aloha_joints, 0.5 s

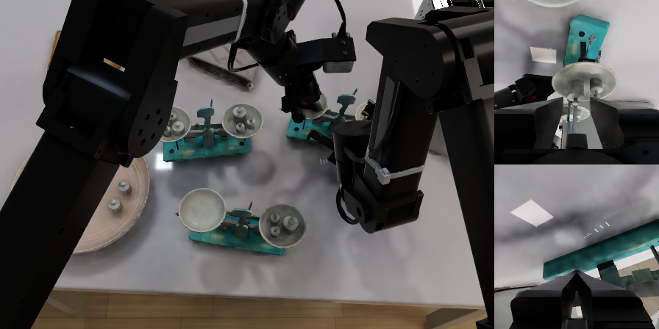R joints 15 150 43 69 23 39, 404 -203 32, 77 -18 -61, 44 85 30, 0. L joints -34 153 124 -38 30 54, 437 -129 119, -3 -56 -83, 100 -3 -2, 30. Camera 3 4 711, 47 -3 -88, -4 -100 1
[-0.586, 2.664, 2.170, -0.671, 0.522, 0.941, 0.36, 0.260, 2.619, 0.758, 1.202, 0.402, 0.674, 0.00]

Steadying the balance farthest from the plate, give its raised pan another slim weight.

[-0.569, 2.574, 2.091, -0.688, 0.530, 0.959, 0.27, 0.260, 2.630, 0.754, 1.165, 0.393, 0.673, 0.00]
